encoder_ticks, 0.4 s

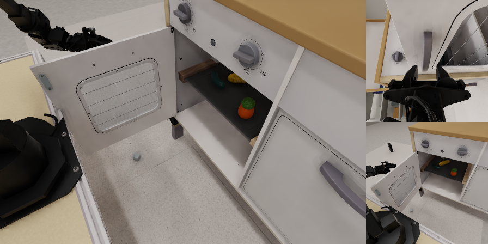R joints 65 37 19 109 -95 -124, 256 189 449, 72 -69 -10, -8 6 -99, 35. Camera 151 -314 742, 35 54 -76, 84 -54 0
2793,2467,2259,3284,965,639,35

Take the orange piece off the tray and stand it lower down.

2854,2379,2348,3208,1046,725,41
